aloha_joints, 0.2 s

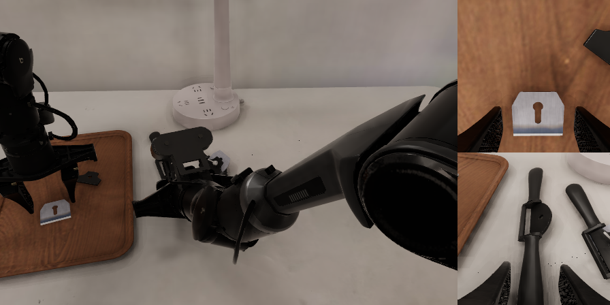R joints 39 128 -72 47 -26 -29, 437 53 31, 77 33 -54, 37 -93 -4, 37. L joints -9 123 -87 3 61 -30, 413 251 31, 4 2 -100, 36 -93 0, 54. Camera -5 -20 468, 77 -1 -64, -1 -100 0
[-0.151, 2.151, -1.516, 0.056, 1.072, -0.522, 0.54, 0.676, 2.235, -1.263, 0.818, -0.456, -0.508, 0.37]

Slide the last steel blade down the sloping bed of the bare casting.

[-0.151, 2.151, -1.516, 0.056, 1.072, -0.522, 0.54, 0.691, 2.251, -1.254, 0.841, -0.500, -0.534, 0.38]
